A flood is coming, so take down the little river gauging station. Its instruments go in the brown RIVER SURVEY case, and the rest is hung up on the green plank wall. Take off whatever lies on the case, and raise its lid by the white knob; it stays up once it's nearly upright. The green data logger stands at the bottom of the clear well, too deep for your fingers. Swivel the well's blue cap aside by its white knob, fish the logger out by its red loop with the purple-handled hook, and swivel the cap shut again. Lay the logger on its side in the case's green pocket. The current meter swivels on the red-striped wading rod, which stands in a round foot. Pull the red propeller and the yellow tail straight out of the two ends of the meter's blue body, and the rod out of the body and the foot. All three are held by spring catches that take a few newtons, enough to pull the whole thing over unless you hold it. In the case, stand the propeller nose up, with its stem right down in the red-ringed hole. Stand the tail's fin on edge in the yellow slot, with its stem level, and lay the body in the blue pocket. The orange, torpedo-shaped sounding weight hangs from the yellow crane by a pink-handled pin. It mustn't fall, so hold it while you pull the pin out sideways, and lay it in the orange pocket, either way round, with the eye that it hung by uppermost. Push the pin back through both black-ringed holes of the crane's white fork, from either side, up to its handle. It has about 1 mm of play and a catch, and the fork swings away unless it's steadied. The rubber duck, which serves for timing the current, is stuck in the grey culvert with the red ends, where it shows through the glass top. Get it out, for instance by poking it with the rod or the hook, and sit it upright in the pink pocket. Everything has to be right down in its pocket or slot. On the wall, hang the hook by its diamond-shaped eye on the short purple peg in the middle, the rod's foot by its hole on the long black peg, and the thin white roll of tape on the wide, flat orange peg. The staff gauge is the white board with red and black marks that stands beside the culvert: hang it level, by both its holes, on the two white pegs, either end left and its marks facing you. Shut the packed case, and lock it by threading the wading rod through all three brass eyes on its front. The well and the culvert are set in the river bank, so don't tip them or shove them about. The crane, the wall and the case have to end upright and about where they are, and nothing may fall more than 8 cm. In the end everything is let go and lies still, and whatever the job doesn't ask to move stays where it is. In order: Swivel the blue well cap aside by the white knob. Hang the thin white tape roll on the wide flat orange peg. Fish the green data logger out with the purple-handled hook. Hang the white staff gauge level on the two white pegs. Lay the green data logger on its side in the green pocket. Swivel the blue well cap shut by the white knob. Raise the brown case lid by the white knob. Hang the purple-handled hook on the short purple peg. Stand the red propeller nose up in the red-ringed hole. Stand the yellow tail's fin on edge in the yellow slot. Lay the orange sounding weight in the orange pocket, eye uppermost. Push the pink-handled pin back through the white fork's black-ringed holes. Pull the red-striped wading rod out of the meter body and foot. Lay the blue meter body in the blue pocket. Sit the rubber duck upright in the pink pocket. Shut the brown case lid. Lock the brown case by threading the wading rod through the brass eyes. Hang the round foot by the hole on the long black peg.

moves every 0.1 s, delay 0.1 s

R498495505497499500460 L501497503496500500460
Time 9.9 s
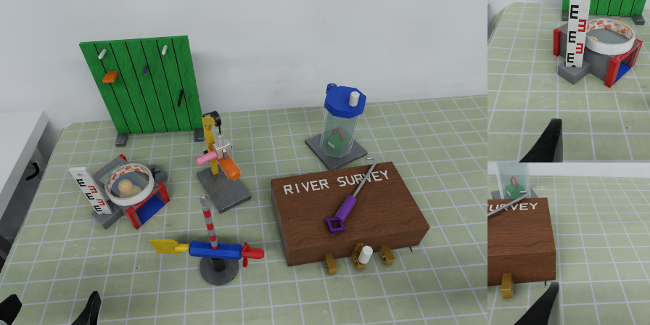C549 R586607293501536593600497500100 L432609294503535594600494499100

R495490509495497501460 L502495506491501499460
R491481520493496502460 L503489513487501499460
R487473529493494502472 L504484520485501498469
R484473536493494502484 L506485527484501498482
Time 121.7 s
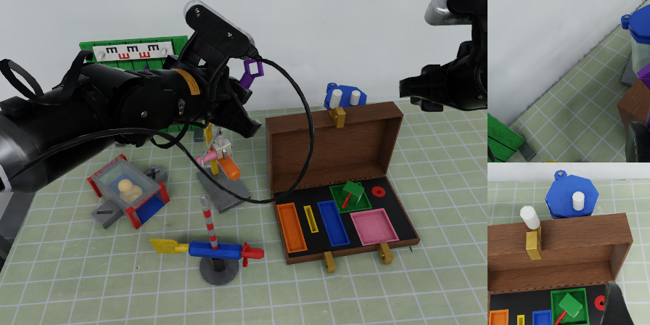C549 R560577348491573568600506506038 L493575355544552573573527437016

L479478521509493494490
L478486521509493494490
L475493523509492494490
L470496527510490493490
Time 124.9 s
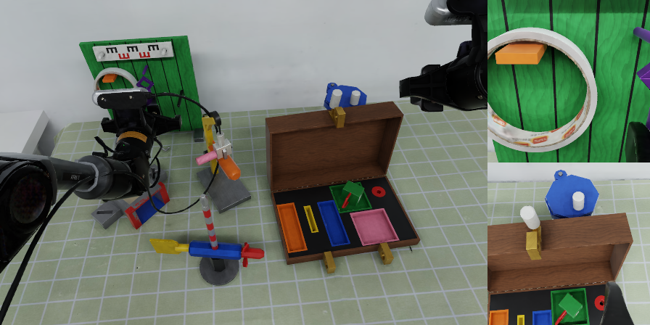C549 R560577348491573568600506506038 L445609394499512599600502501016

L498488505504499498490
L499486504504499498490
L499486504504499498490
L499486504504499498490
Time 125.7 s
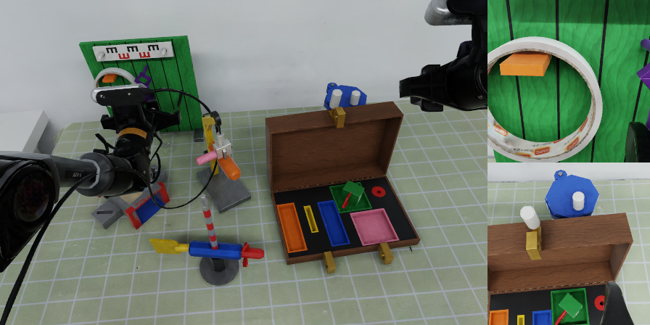C549 R560577348491573568600506506038 L445608396497510599600500503016

L500496500
L500497500
hold
hold
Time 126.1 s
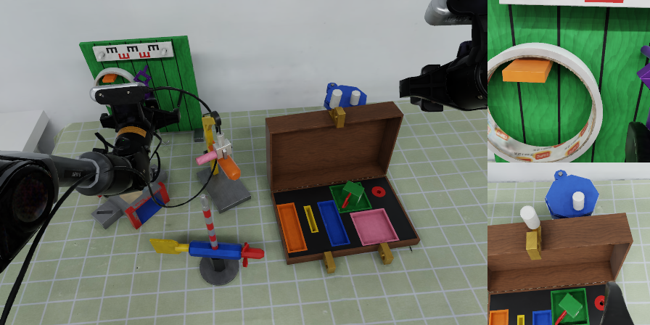C549 R560577348491573568600506506038 L444607396497509600600499503016

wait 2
R494505498502495499500 L500499501501501500490
R489510495503490497500 L500499501502501500490
R482515492505483495500 L500499504
R478514490508479495500 L500500507502501501490
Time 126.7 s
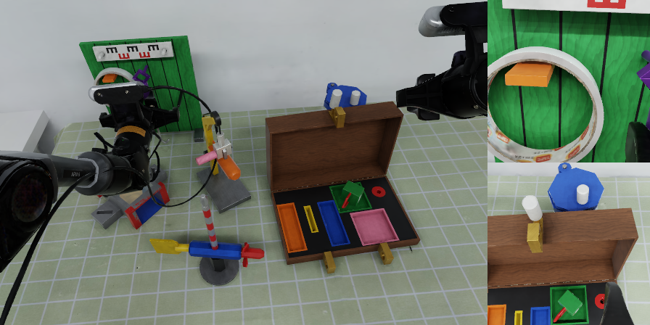C549 R558581347489573568599503513038 L444606396497507600600498503016

R474515488510477494500 L501503511
R472515487511476494500 L500507512
R471517486511477494500 L500509513
R470517485512477493500 L500507514
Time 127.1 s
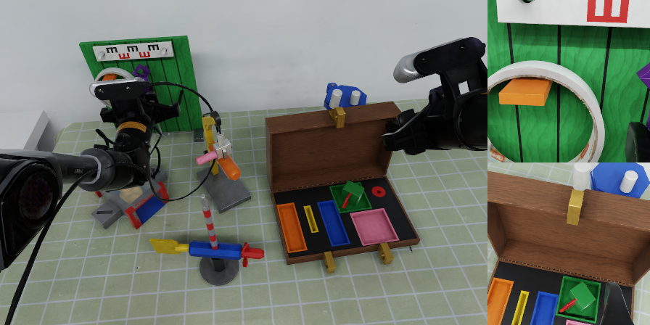C549 R551588343478569569594495535038 L444605399498505600600498503016

R469518484512477493500 L499507513
R469519483512477493500 L499507513
R469520482512477493500 L499509509
R469521481513478493500 L499511507
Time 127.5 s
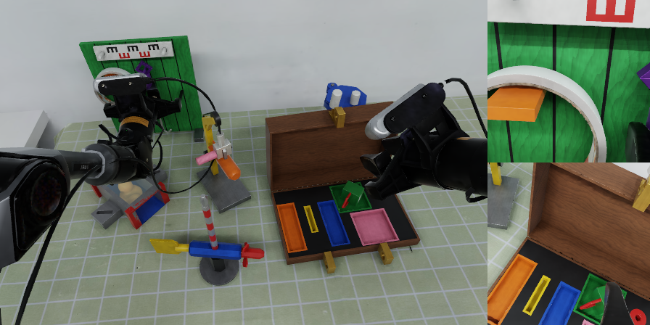C549 R542596338466564568581483556038 L444606403498505600600498502016

R469522481513479492500 L499510503
R469524480513479492500 L500509502
R478516486509486494500 L500508501
R478515485509486494500 L501508501
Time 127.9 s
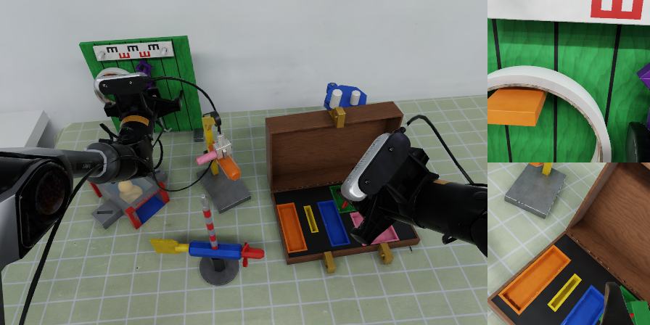C549 R533604332455560567563469571038 L444607404497505600600498503016

R476518483510485493500 L500508500
R481514486508488495500 L500508500
R480516484510487494500 L501507500499501501517
R477518481511486494500 L501506500499501501517
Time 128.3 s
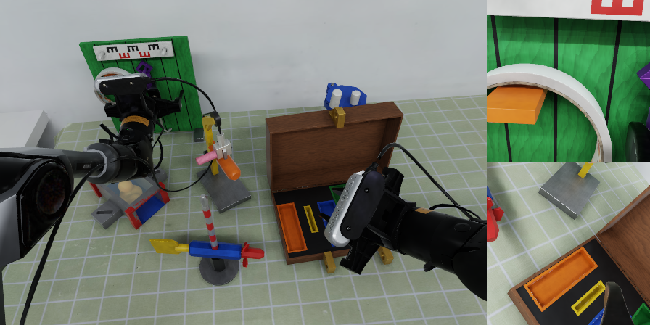C549 R526610326449557564548457576038 L444607405498505600600498502018

R481514485509489495500 L501504500499501501514
R480515483510488494500 L500502500
R477517480511487493500 L500502500
R481514483509489494500 L500502500
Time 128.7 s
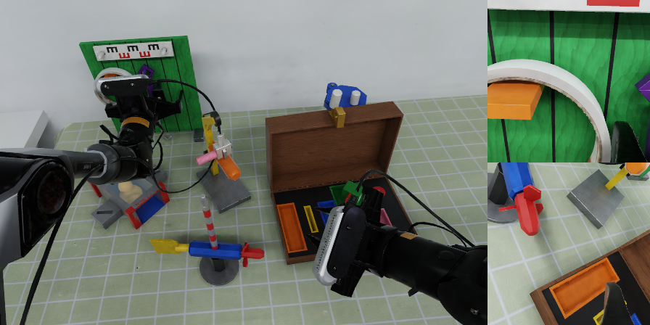C549 R519616320444554562533446577038 L444608405499505600600499501032

R481516482510488493500 L502501489
R478518479511487493500 L503500479
R482514482509489494500 L503499480
R486512484508491495500 L505495473500502500500
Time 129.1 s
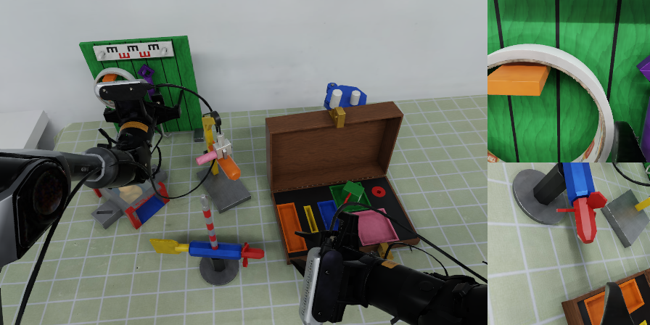C549 R512622314439553559516435575038 L444610401498508600600500502032

R487511485507492496500 L508494465500504500500
R490510487506493496500 L508494467500504500500
R494505491504496498500 L512496465499508500500
R497501496 L514499462497511500500
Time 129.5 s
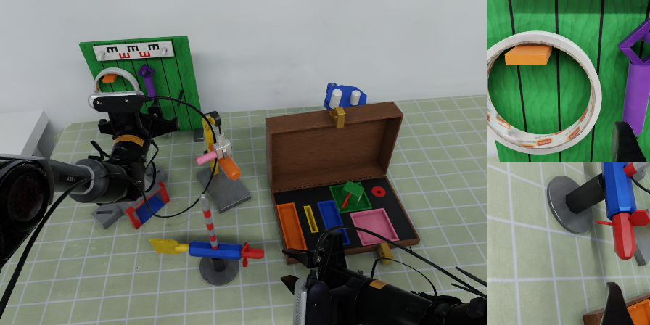C549 R509625310437552558508431572038 L445609392501509600600501499032

R499500498 L515500461496512500500
L516501460496513501500
L515501458496513501500
L516501458496513501500
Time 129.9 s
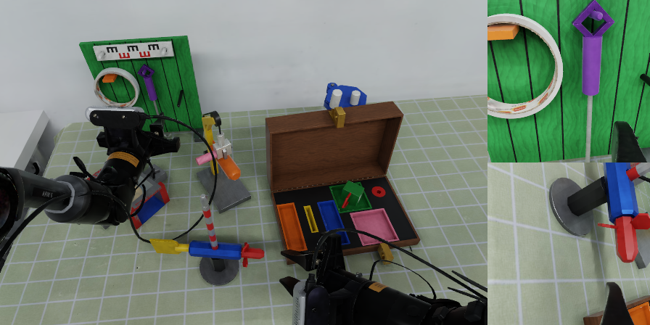C549 R509625310437552558508430571038 L450610380515515598599503485032

L516502457495514501500
L517502457495514501500
L516503457495514501500
L516504457495514501500
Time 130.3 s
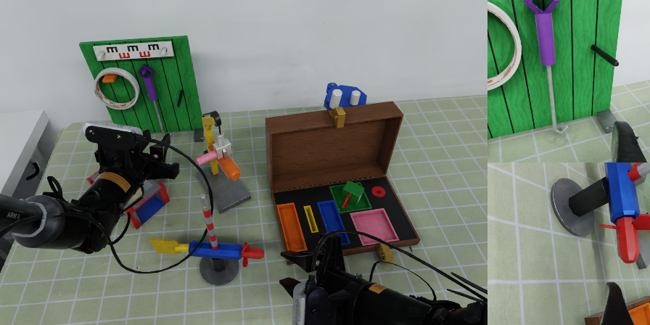C549 R509625310437552558508430571038 L454611367529521593595504470032

L515504456495514501500
L515505456495514500500
L515505455495514500500
L515505454495514501500
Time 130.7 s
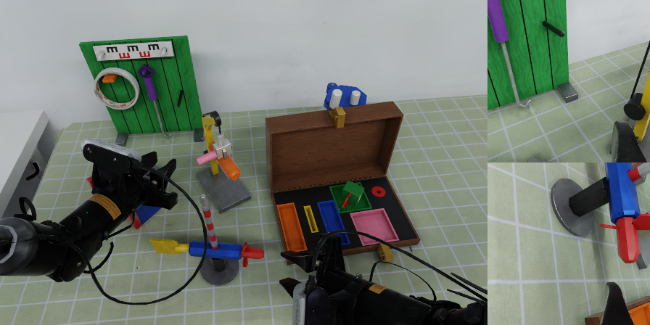C549 R509625310437552558508430571038 L459613352544528585588503453032

L515505455495513501500
L515505455495513501500
L515505454494513501500
L514505455494513501500
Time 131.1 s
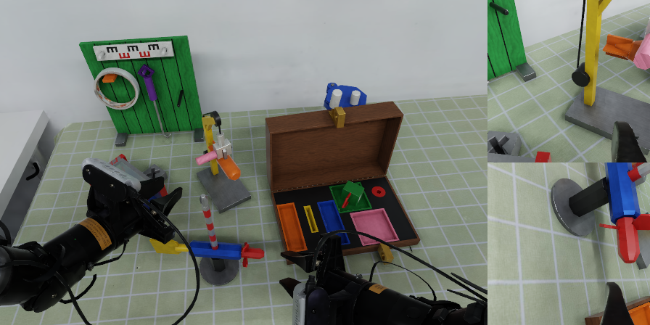C549 R509625310437552558508430571038 L464614338556533576580503440032

L514506455495513501500
L513507458495512501500
L511506462495511501500
L510504468496509500500
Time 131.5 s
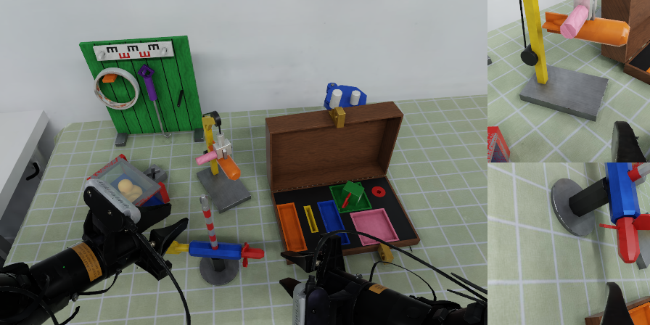C549 R509625310437552558508430571038 L467615327564538567572502431032

L507502478497505499500
L506502481497504499500
L505502483498503499500
L505502483498504499500
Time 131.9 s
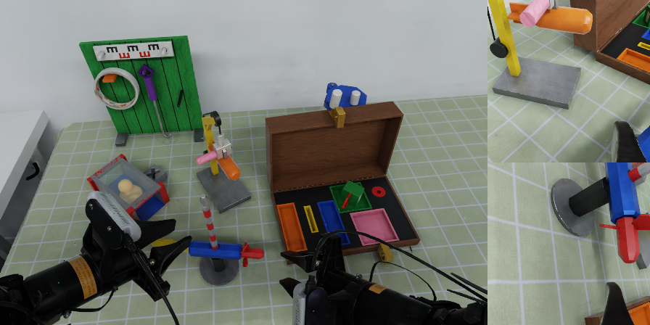C549 R509625310437552558508430571038 L469616321568540562567501426032

L504502484498503499500
L504501486498503499500
L504501486498503499500
L504502486498503499500
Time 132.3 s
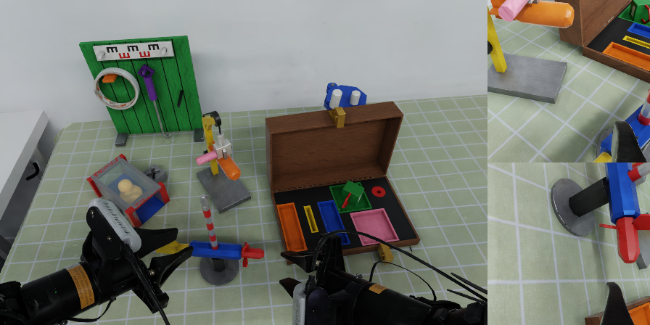C549 R509625310437552558508430571038 L470616317570541558564501423032

L503502487498502499500
L503501490
L502500493
L502500495
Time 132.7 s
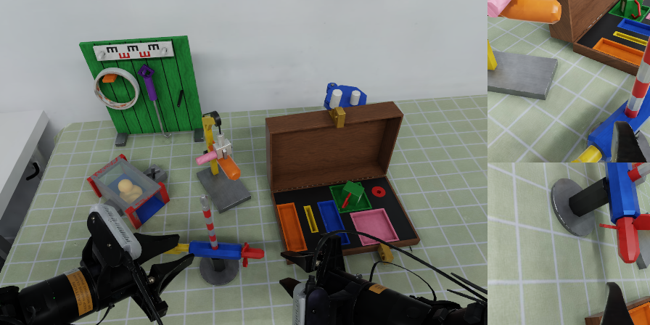C549 R509625310437552558508430571038 L470617315571542556562501421032

L502500495
L502500495
L501500495
L501501496
L501500498
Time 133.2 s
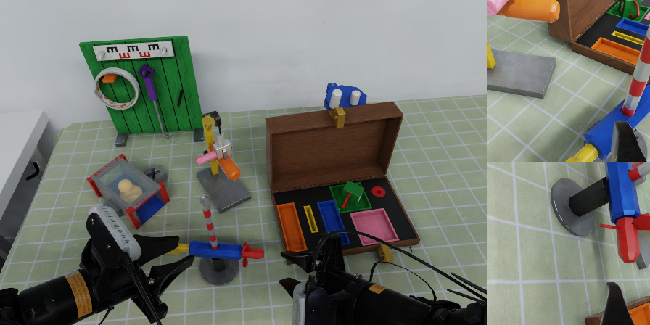C549 R509625310437552558508430571038 L470617314571542556562500422032

hold
hold
hold
R495502506 L506502505
R490505511501500501500 L511505510
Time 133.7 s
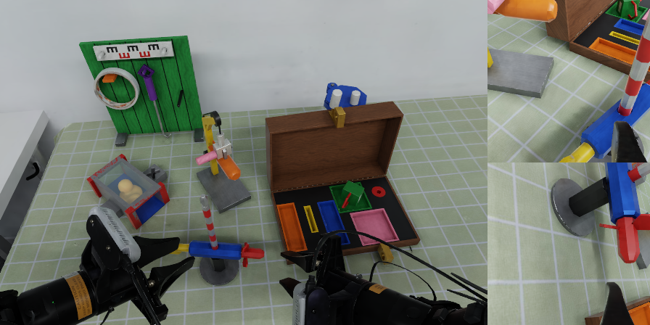C549 R509625310437552558508430571038 L471617314572542556562499421032

R483507518 L517509516
R477506522503500504500 L519512521
R477505521502500504500 L518512522
R479505519502500503500 L516511521
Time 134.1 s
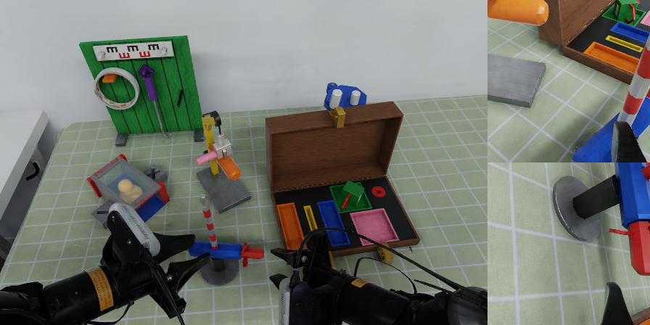C549 R504630315437551558508429570038 L477620317572541555562497421032

R483504516 L513509517
R486503513 L511508514
R491500509 L506505510
R494497507 L503503507
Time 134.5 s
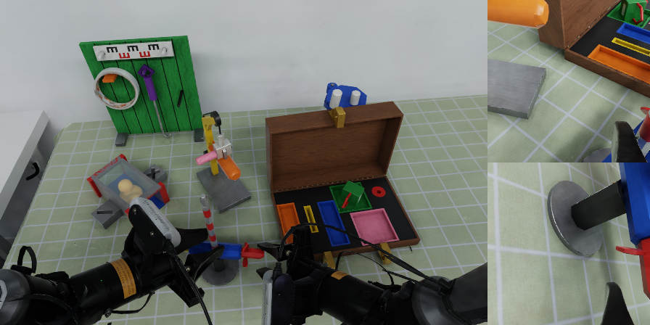C549 R500633318437551559508429570038 L481622321572542556562497422032

R496495505 L501501506
R496495505 L501501505
R497495504 L501501505
R497495504 L501501504
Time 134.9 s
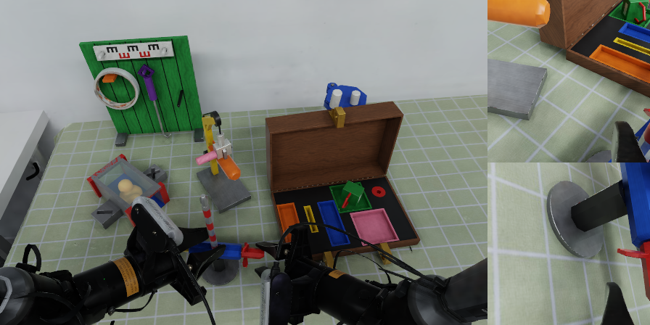C549 R499633318437551559508429570038 L481623321571542556563498422032

R497496503500500502462 L501501503501501500469
R498497502500500501462 L501500502501501500469
R499498501500500501477 L500500501501500500482
R499499500500500500485 L501499500500500500491
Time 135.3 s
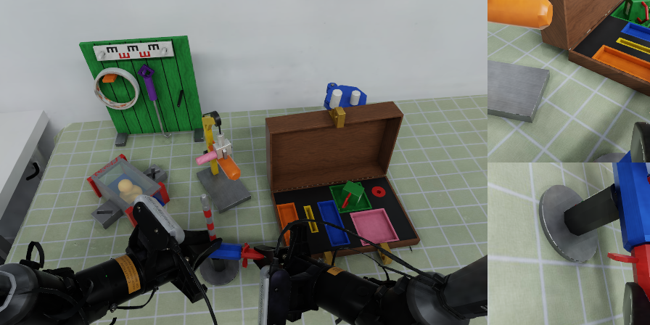C549 R499632319436550559509429570015 L481623322571542556562499422010

R499499500500500500485 L501499500500501500491
R499499500500500500485 L501499500500500500491
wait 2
R500500503500496500490
R500500505500493500490
R499500507500487500490
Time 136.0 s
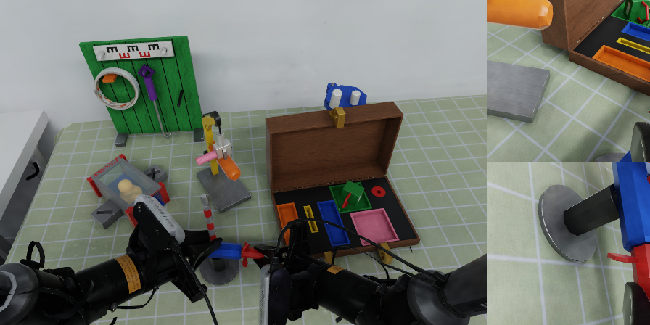C549 R499632320435550558508429570015 L481623322571542556562499422010

R498500508500484500490
R497500509500482501490
R497500508500482501490
R498500507500483500490
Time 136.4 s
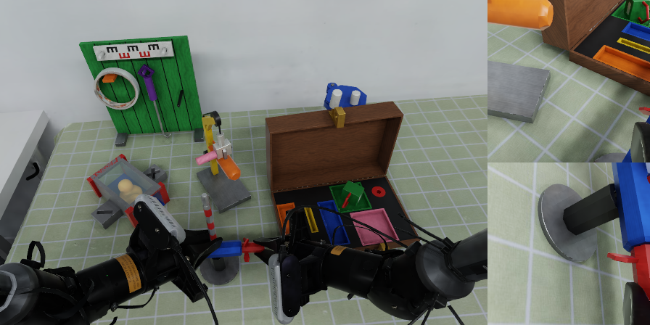C549 R499632323425550544494429570015 L481623322571542556562499422010

R499499506500485499490
R501498504500490498490
R504498502500495498490
R508498501
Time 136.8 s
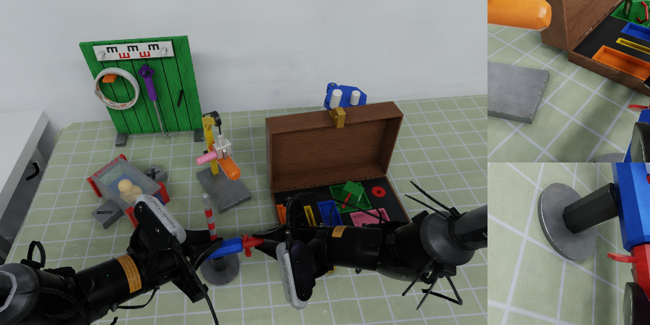C549 R499632325421551534484429568015 L482623322571542556562499422010

R511499501500499498490
R510499501
R511499502 L498500501
R513500503 L497500502
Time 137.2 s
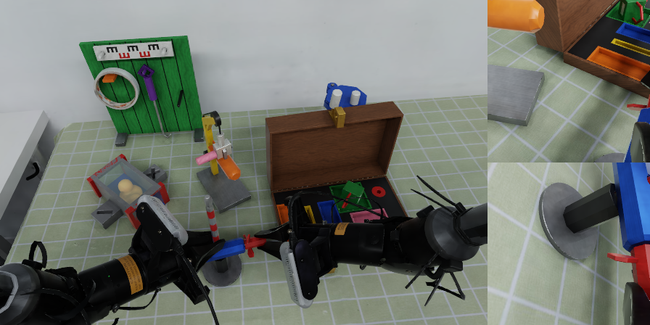C549 R500631325421551532481429567015 L483623322572542555561499421010

R515500504 L497501502
R514500504499503499490 L496501502
R515501503498503499490 L497501502
R512500500 L499501500
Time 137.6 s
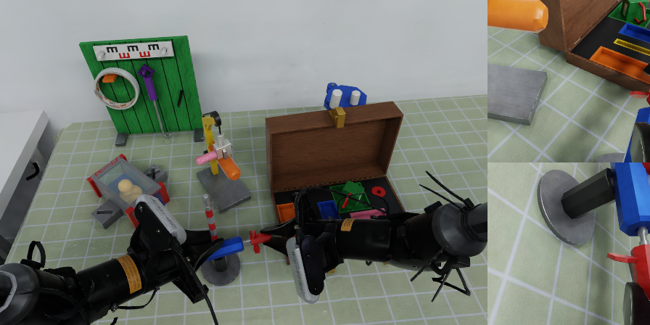C549 R502631327421552534482428567015 L482623322572542556562499421010

R510502498
R507503496
R505503495
R504503495
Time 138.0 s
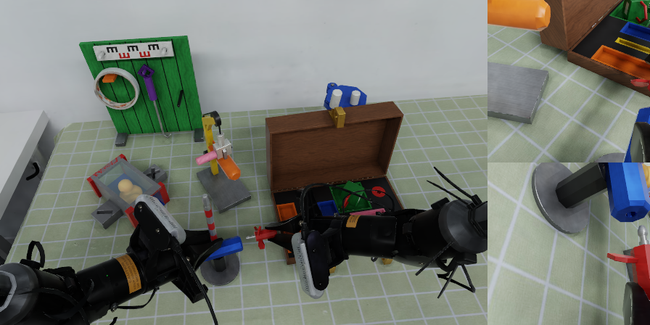C549 R504630328422552534482429568015 L482623322571542556562499421010

R504503495
R504503495
R503502496
R502500498
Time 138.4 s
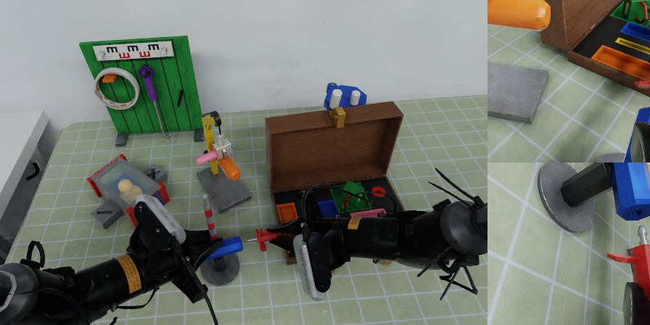C549 R505631327422553534482429568015 L482623322571542556562499421010

hold
hold
hold
hold
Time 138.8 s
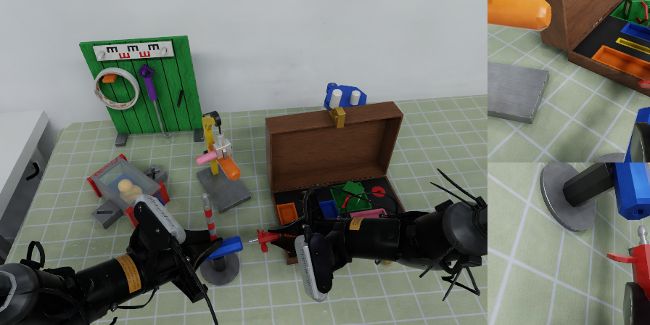C549 R505631327422553534482430569015 L481623322571542556562499422010

R499492500 L501500500500501499525
R498484500 L501500500500501499525
R499479500 L500500499500501500519
R499478500 L500503499
R504487504502501495490 L494501496
